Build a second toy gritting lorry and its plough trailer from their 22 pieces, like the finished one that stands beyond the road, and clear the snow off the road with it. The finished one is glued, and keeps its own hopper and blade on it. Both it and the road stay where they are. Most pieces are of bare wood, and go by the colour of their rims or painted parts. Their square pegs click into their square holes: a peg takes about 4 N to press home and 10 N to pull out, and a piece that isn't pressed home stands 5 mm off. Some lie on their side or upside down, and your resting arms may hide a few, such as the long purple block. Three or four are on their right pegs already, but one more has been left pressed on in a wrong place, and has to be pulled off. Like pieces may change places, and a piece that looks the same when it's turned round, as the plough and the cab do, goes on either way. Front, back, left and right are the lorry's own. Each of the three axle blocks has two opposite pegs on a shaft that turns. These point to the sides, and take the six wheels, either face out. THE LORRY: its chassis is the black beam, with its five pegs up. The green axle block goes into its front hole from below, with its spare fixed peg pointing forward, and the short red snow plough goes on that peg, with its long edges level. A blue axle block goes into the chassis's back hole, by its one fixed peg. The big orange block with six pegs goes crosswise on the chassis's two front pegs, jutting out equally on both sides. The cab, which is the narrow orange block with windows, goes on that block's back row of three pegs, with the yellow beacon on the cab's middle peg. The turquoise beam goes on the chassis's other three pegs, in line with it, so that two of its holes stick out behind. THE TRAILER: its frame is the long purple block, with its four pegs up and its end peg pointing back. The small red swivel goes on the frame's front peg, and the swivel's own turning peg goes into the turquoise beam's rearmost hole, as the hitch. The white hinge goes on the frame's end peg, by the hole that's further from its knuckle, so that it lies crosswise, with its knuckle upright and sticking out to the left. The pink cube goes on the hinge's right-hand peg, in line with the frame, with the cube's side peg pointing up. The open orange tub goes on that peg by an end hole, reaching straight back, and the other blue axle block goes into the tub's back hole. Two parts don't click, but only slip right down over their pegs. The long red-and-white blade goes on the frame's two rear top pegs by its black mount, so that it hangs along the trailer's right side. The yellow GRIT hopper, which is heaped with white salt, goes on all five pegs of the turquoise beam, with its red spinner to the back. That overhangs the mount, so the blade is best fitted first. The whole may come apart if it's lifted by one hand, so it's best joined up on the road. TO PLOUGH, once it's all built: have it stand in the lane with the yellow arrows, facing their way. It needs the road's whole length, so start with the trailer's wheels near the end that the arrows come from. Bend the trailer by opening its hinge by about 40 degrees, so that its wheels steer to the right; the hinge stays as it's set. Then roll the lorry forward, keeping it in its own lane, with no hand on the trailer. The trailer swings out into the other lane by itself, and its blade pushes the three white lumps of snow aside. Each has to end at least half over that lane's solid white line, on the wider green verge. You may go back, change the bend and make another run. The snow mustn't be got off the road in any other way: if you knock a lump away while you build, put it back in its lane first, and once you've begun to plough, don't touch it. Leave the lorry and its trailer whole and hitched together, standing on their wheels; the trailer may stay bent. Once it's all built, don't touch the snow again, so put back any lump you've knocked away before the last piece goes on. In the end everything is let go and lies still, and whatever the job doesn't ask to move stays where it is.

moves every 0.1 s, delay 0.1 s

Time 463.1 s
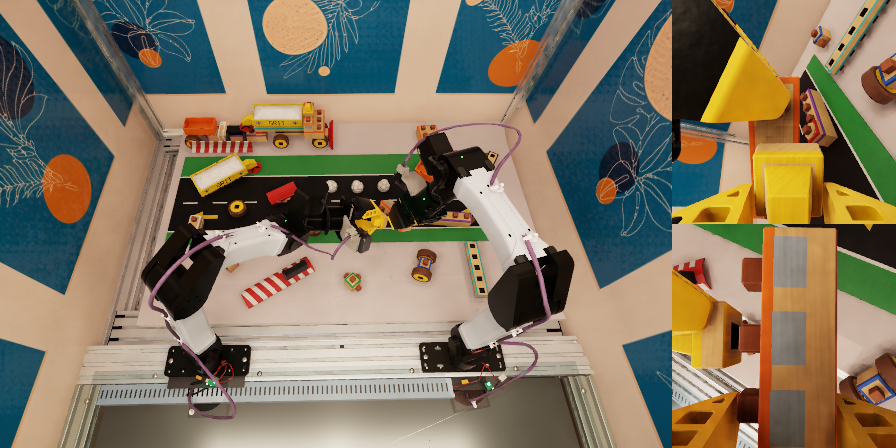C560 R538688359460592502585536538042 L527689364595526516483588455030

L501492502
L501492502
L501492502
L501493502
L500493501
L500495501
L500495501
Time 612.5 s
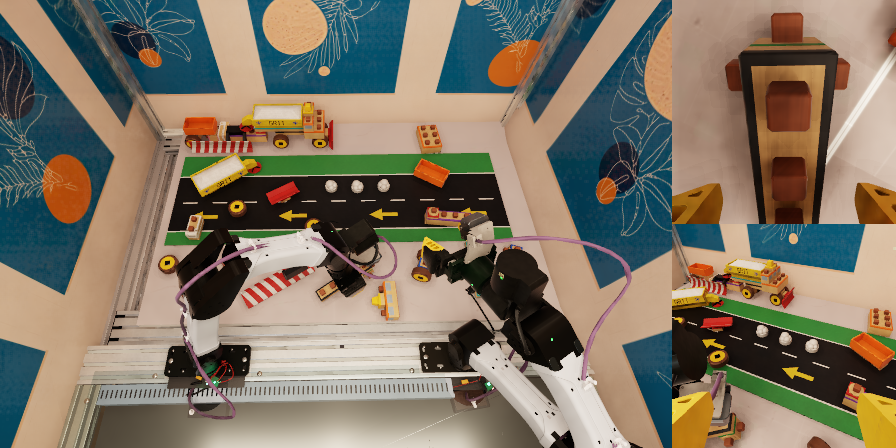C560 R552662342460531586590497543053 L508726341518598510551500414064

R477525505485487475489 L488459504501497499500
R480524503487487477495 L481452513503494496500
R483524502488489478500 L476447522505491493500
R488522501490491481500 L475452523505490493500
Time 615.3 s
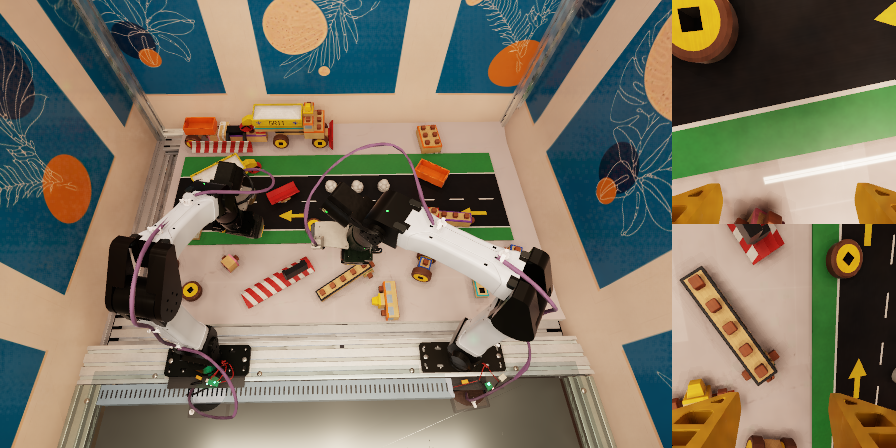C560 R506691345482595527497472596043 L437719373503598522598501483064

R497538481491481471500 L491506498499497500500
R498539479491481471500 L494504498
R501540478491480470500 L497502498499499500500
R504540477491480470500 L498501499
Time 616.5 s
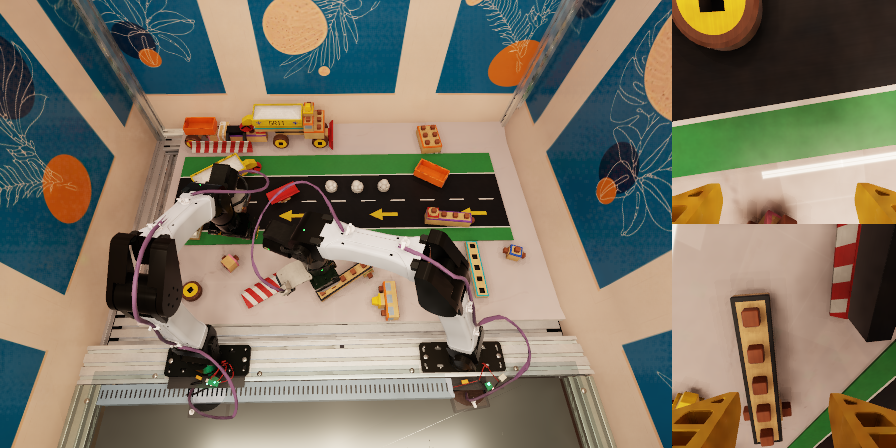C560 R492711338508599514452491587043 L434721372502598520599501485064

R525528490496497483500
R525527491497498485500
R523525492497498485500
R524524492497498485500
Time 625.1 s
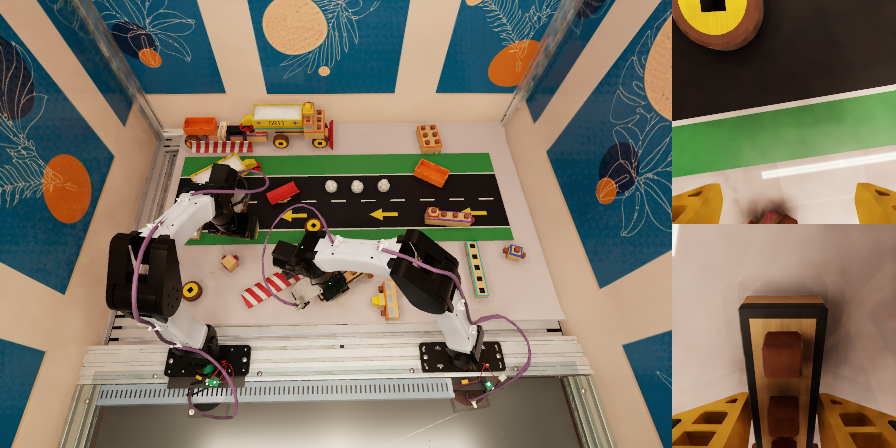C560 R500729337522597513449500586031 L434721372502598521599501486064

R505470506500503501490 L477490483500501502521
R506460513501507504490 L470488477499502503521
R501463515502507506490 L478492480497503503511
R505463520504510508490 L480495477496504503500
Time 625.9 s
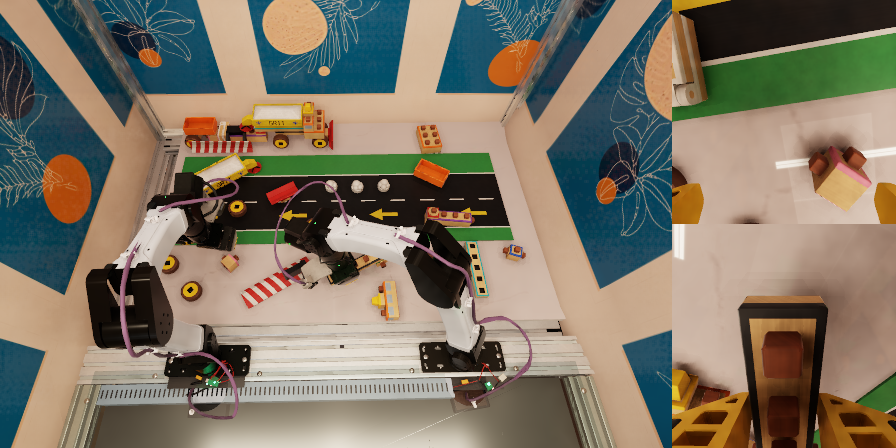C560 R509719346524597510465499594031 L417714360498598520599505486084

R515470522504516511490 L478502459491506502500
R518471521504517511490 L481505457489507500500
R521471522504518511490 L484506456488507499500
R519473518504517511490 L488507459488507499500
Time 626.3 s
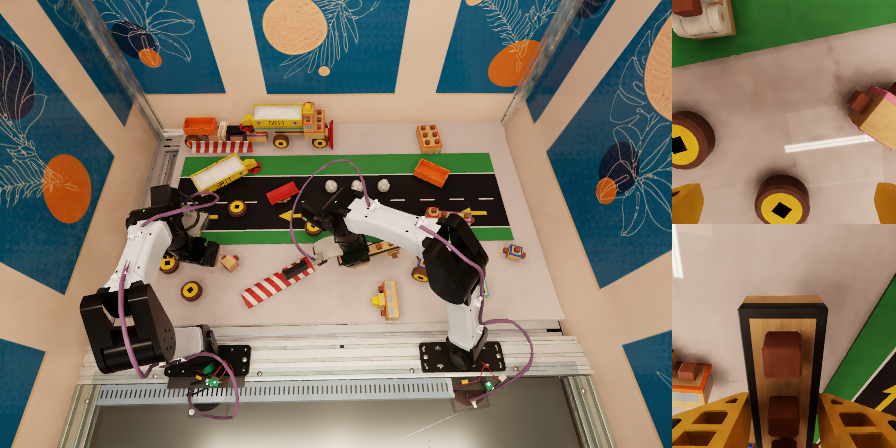C560 R517714355521597511482493598031 L409715348496599514598506483084

R521474518504518511490 L494509461488507497500
R524474517504519512490 L496510463489507497500
R519476514504516511490 L498509470490506497500
R522476514505517511490 L501512478492505497500
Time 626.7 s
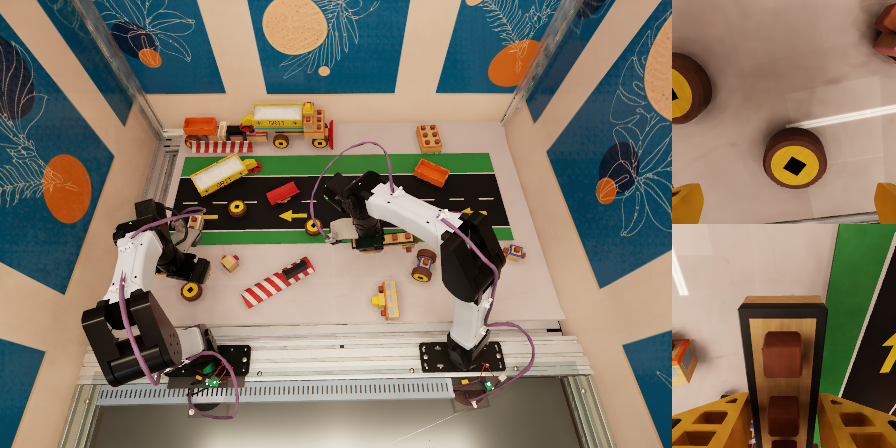C560 R527710361518598510501489599031 L406717338498600505598503479084

R523476514505518511490 L502515486494504497500
R518478511505516511490 L502515489495503498500
R522477513506518511490 L501514495498502499500
R524477513506519511490 L500513501
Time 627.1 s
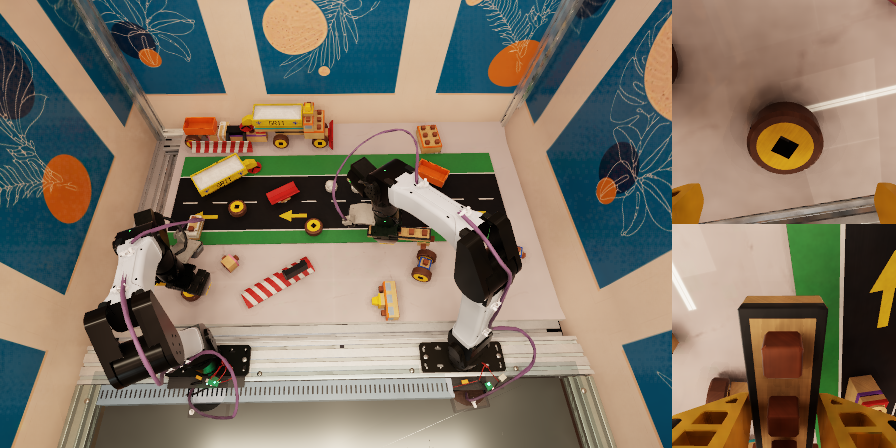C560 R536707366517598510519487597031 L406721333500600499597500477084

R518480510506515510490 L499511503
R523479511506517510490 L498508505
R526480510506519510490 L498506505
R519481508506516510490 L499506504
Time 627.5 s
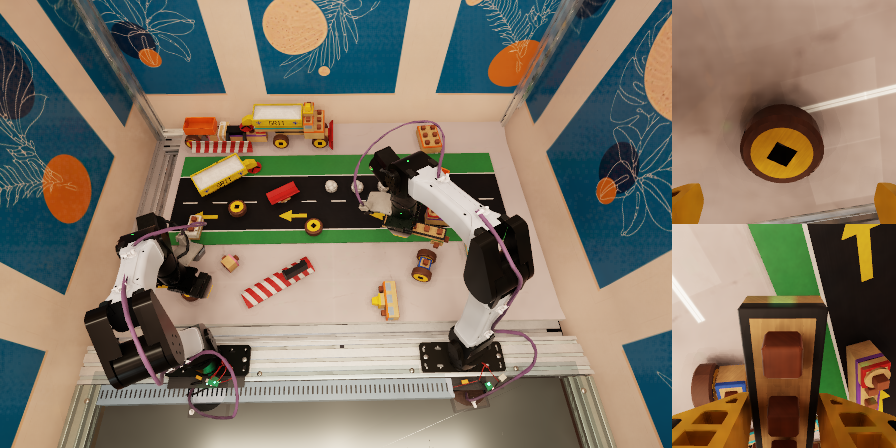C560 R546704369515598509537486592031 L406723333499600501597501476084

R524481509507518510490 L499506503
R526482507507519510490 L500505502
R519483506507515509490 L500505502
R524483507508517509490 L500505502
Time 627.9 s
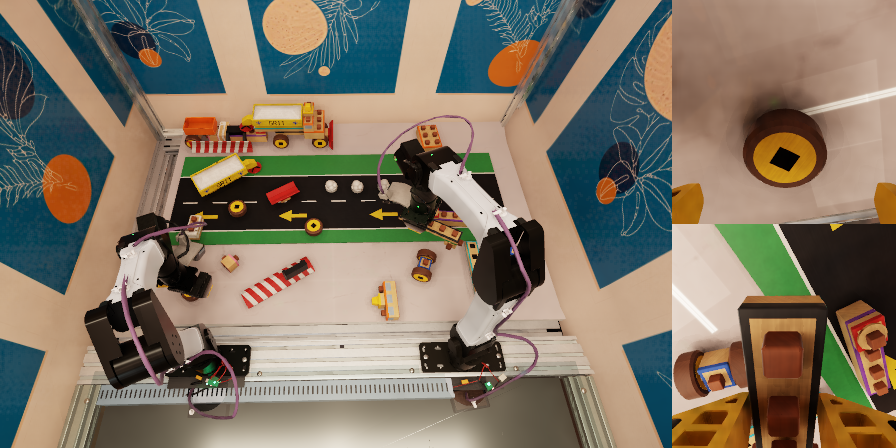C560 R558702371514599508555485582031 L406724333499600501597501476084

R526484507508519509490 L500505502
R519485506507515508490 L500505502
R524485507508518508490 L500505501
R526486505508519508490 L500505501
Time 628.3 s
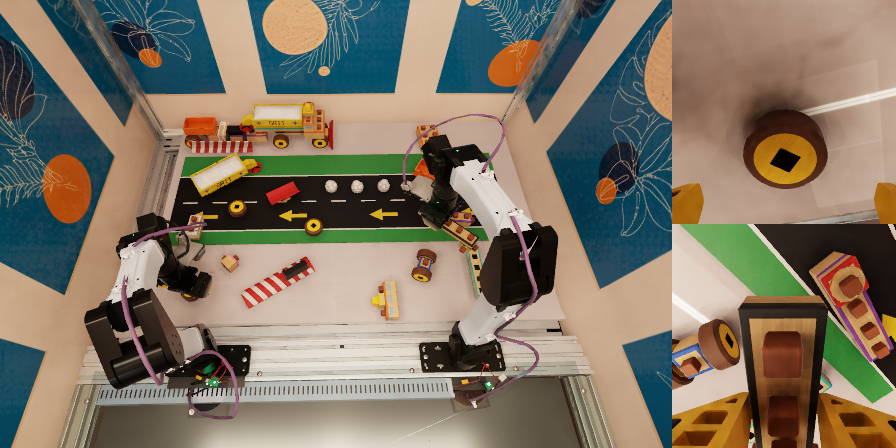C560 R568702371513599507568486572031 L406724333499600501597501476084

R518486504508515508490 L500504501
R524486504508518507490 L500504502
R526487503508519507490 L500504502
R518488503508515506490 L500504502
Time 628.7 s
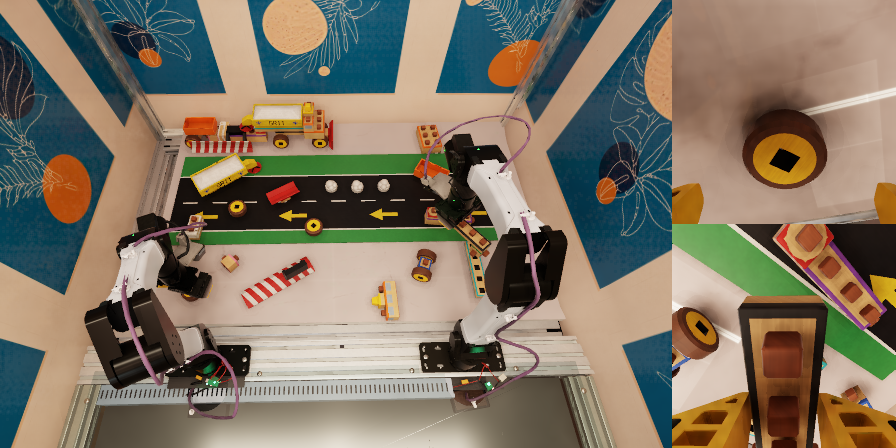C560 R578702370512599505581487557031 L406724333499600501597501476084

R524489501508518506490 L500504502
R526490500508519506490 L500504502
R519489502508515506490 L500504501
R524491500508518505490 L500503501
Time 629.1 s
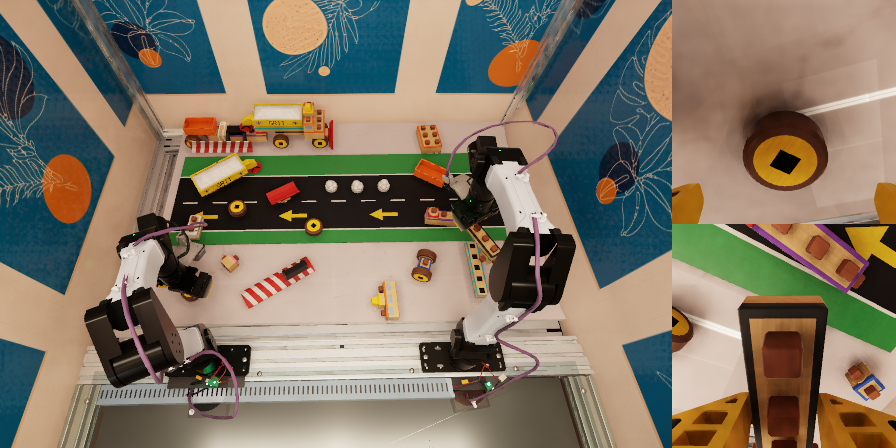C560 R589703368511599502591489540031 L406724334499600500597501476084

R525492499508519505490
R517492500508515505490
R523492499508518504490
R525494498508519505490
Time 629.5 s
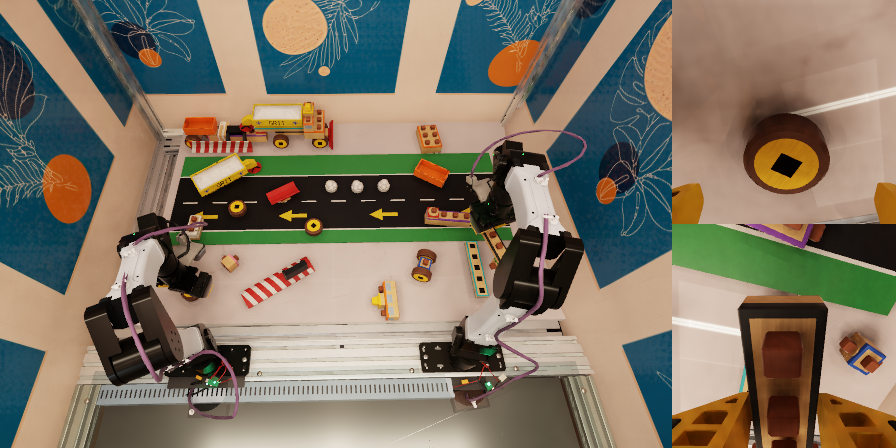C560 R598704364510600499597491524031 L406725334499600501597501476084

R518493500508515504490
R523495497508518504490
R524497496507520504490
R517496500508515504490
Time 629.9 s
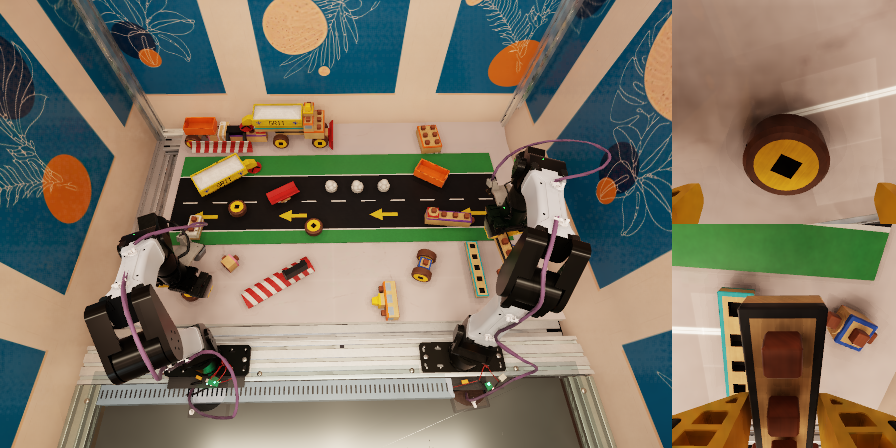C560 R606705360507600496600494505031 L406725334499600500597501476084

R522498497507518503490
R523501495507519504490
R517500499507515503490
R519501498507516503490
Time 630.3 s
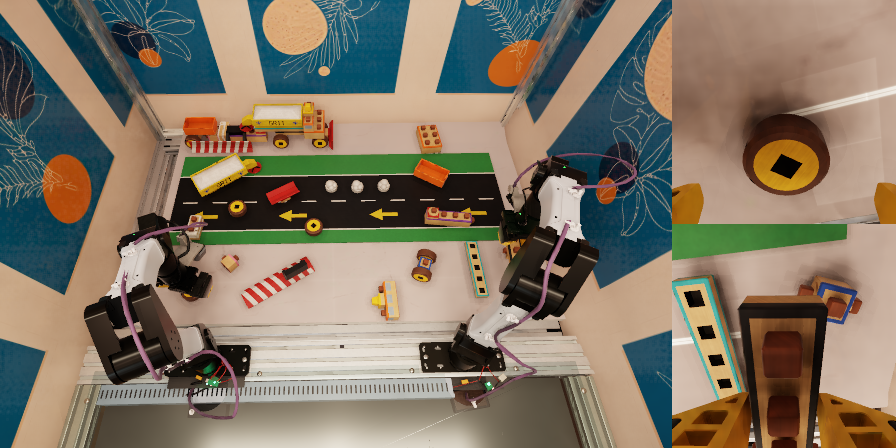C560 R614707353504600494599496485031 L406725334499600500597501476084

R517503500507514503490
R515504501506513503490
R514508503506511502490
R509511508507508501490
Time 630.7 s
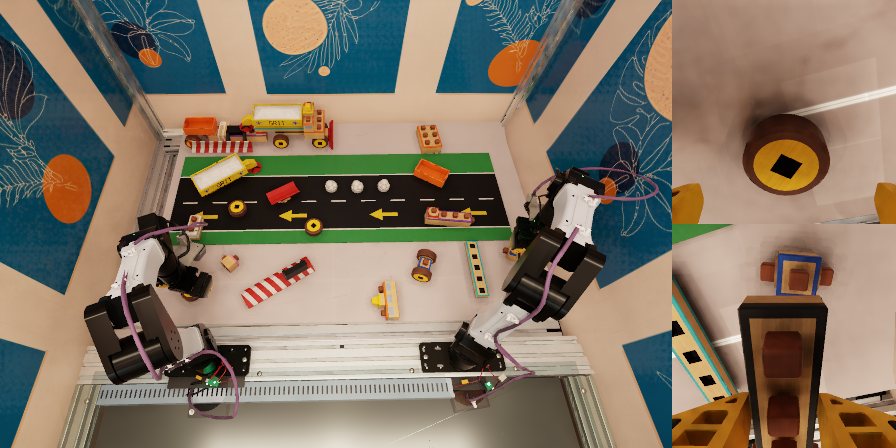C560 R619708349501600493596497473031 L406725334499600500597501476084

R506513510507505501490
R506510513507504500490
R507508515508503500490
R506507516508503499490
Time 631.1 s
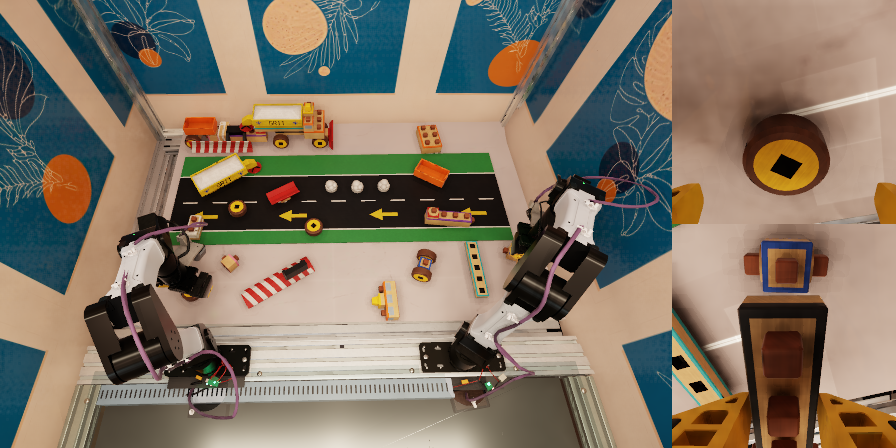C560 R619712348500600492595498470031 L406725334499600500597501476084

R505508515508502500490
R505507515508502500490
R505505516508502500490
R505504516508502500490
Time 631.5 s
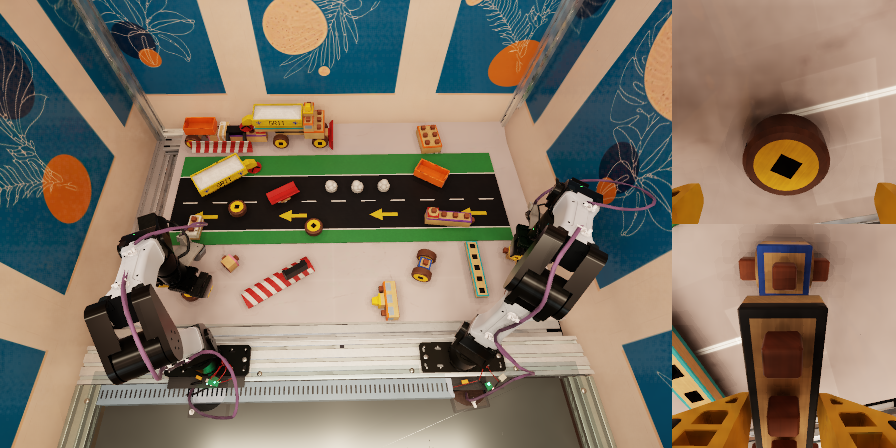C560 R619714348500600493595498469031 L406725334499600500597501476084

R505502515508502500490
R504502515507501500490
R504501514507501500490
R504500514507501500490
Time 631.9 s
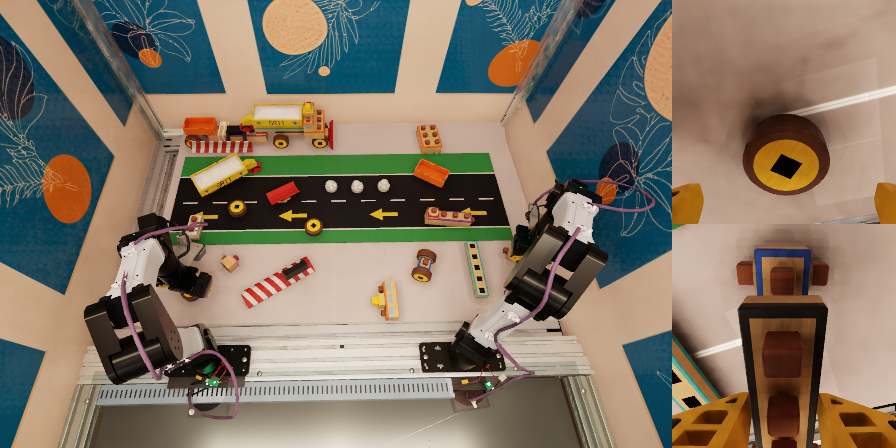C560 R619715348500600493595498469031 L406725334499600500597501476084

R504500514507501500490
R503500514507501500490
R503500514507501500490
R503500514507501500490
R504499514507501500490
R504499514507501500490
R503499512506501500490
R503499511505501500490
